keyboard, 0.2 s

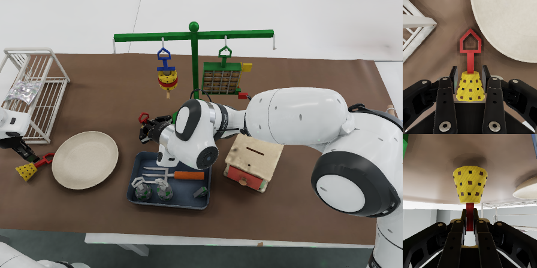R -197 768 516, -61 48 63, -72 -1 -69, 13. L -567 785 400, 0 100 0, 74 0 -67, 38. Camera 856, 0 85 52, 100 0 0

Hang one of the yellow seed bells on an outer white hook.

R> r21 s1 x13
